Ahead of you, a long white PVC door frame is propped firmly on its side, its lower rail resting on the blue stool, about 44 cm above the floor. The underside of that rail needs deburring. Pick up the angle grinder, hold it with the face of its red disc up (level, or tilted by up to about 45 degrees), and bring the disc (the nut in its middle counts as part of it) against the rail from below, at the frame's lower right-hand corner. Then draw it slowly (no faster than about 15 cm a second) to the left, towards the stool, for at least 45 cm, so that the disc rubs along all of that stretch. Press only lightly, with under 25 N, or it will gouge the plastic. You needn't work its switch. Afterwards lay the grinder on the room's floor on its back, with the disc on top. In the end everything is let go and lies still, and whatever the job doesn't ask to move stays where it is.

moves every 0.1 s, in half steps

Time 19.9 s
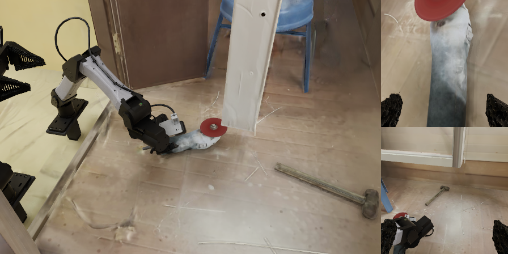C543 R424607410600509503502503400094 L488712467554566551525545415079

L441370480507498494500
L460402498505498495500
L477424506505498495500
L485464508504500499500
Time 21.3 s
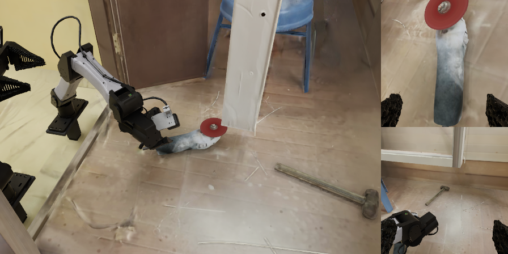C543 R424607410600509503502503400094 L485702463556566551526544414079

L491494504
L493496504
L495496503
L494496501
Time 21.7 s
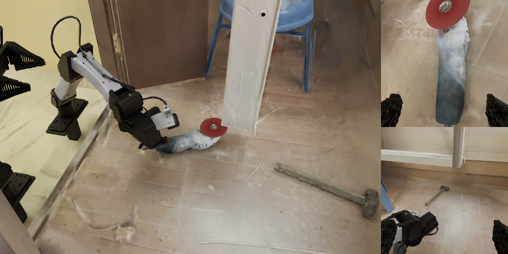C543 R424607410600509503502503400094 L485702464555566551525545414079

L494496501
L494496501
L494496501
L494496501
L494496501
L494496501
L494496501
L496496501
L498496500
hold
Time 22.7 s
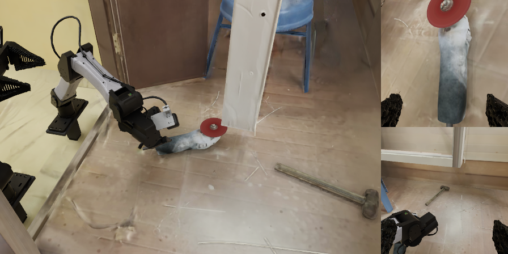C543 R424607410600509503502503400094 L484702464555566552525546415079

hold
hold
hold
hold
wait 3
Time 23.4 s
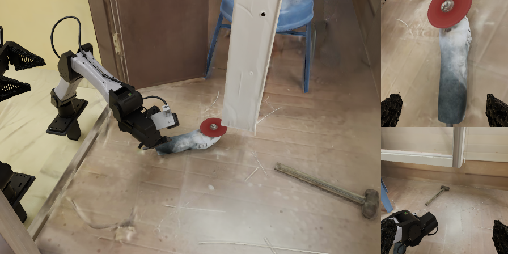C543 R424607410600509503502503400094 L484702464555566552526546415079

hold
hold
hold
hold
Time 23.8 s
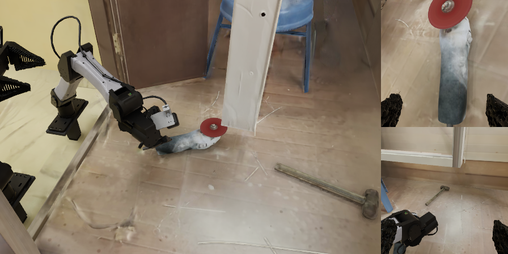C543 R424607410600509503502503400094 L484702464555565552526546415079

hold
hold
hold
hold
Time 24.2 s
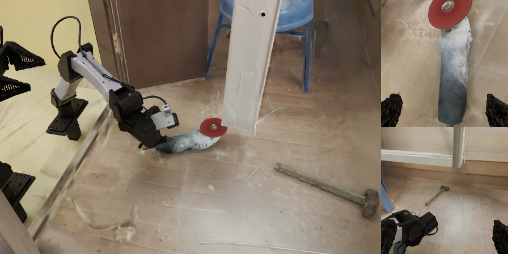C543 R424607410600509503502503400094 L484702464555565552526546415079

done
